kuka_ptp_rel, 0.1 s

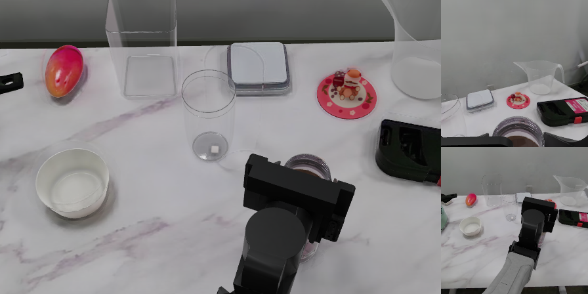R joints -41 56 23 30 0 0, 266 -231 186, 76 -65 -5, -65 -76 -1, 72. Camera -71 8 813, 55 -20 -81, -34 -94 0

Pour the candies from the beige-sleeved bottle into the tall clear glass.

PTP_REL {A1 -0.25, A2 -0.09, A3 0.07, A4 -0.08, A5 -0.36, A6 0.10}
